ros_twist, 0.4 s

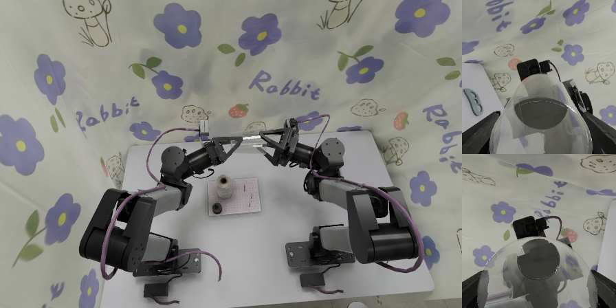R 269 -67 267, 39 92 9, 15 3 -99, 73. L 267 4 270, 37 -92 13, -44 -5 90, 62. Camera -149 37 898, 52 -2 -86, -6 -100 -1

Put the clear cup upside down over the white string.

right_twist: {linear: {x: 0.000, y: 0.000, z: 0.000}, angular: {x: 0.00, y: 0.01, z: 0.00}}
right_gripper: {position: 0.090}
left_twist: {linear: {x: 0.000, y: 0.000, z: 0.000}, angular: {x: 0.00, y: 0.00, z: 0.00}}
left_gripper: {position: 0.060}
